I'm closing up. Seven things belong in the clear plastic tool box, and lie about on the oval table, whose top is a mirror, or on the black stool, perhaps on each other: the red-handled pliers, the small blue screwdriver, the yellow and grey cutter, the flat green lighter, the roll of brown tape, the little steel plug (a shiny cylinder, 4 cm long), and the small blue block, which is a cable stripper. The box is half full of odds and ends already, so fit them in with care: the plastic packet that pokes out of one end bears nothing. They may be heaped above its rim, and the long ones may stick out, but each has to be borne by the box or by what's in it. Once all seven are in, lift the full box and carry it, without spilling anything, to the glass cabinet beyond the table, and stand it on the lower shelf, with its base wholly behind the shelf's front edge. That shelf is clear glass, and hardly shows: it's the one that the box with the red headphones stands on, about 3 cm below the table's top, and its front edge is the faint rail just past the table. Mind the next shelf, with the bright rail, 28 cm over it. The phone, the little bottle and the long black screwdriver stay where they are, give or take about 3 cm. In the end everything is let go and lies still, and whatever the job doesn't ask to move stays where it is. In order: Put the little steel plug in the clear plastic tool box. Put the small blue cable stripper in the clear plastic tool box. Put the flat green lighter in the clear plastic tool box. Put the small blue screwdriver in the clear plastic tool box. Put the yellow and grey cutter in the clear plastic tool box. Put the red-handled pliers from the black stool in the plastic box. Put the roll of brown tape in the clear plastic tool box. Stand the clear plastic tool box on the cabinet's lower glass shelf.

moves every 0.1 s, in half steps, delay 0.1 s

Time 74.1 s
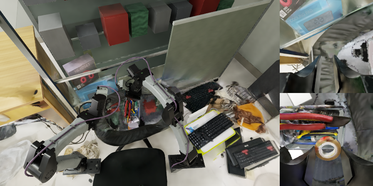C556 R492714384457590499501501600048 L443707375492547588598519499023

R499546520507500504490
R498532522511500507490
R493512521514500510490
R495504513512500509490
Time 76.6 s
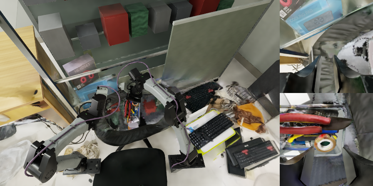C556 R492719387454589503501497600056 L443707375492547588598519499023

R559476470488526491500
R560484468486526488500
R571474471491538494500
R575472474497546497500
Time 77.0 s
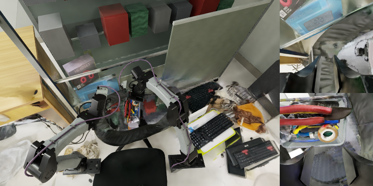C556 R498716384457590503507500600056 L443707375492547588598519499023

R584484470497554497500 L530502497
R578482485502558499500 L559506494
R551484501506546501500 L559504494
R542488504506542501500 L565496498
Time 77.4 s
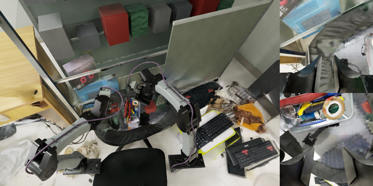C556 R511713377461591509528503596056 L448710373493549587598520496023

R540494504504540501500 L565478502507492496500
R548496498502542500500 L581474504510490494500
R537492501502534500500 L563478504508492494500
R539488502504536501500 L557482502507490496500
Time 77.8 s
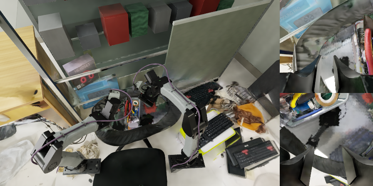C556 R518713375463592516544502590056 L460712372495550587598521494023

R541488500504536501500 L560484499505488495500
R551492492502540499500 L581484500507490496500
R539490500504534499500 L562484499505492495500
R539490500504534501500 L556486498505490495500
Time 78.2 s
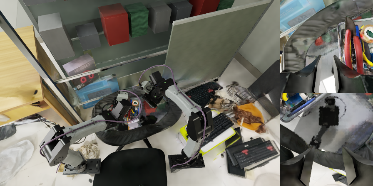C556 R524712373466592521556501583056 L472712371495549587598521494023

R542492498504536501500 L560486499505488497500
R553496495502540500500 L581488498505490497500
R541492500502534500500 L563490495505492497500
R539492500502534499500 L555494493504492499500
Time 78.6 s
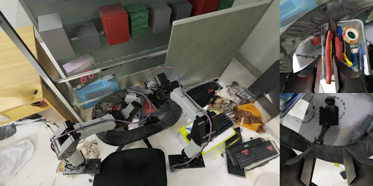C556 R531712371469591526567502575056 L484713370495549587598520495023

R542494496502536499500 L557492496504490499500
R552496490500540498500 L580492495504492499500
R542494496502534499500 L562494493504494499500
R551492494504538499500 L556496491504492501500
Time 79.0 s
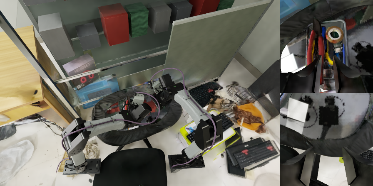C556 R537711369473592530576501565056 L495714369495548587598519496023

R561496489502544499500 L557496494504490501500
R556498489500540498500 L552492499504492501500
R562492491502546499500 L530494495503494503500
R566494486500548500500 L501494496503494505500
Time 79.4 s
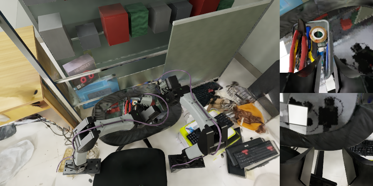C556 R545710367478591535586501551056 L505715368495548587598518496023

R557498486498542500500 L493490502503492503500
R555496487499540498500 L497488503504494501500
R550500484497536497500 L499488504504494501500
R551504480495536497500 L501488504504494501500
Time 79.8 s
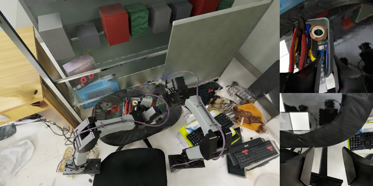C556 R553709366484590540593501536056 L504715367493549587598519497023

R546502481495534497500 L501490504
R540502481495530497500
R534504480495526497500
R532506479493522496500
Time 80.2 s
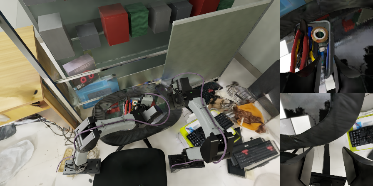C556 R558708365489590542597501524056 L504713368491547588598519500023

R530504479493522496500
R530504481493520496500
R530504479492520498500
R528506480492520498500
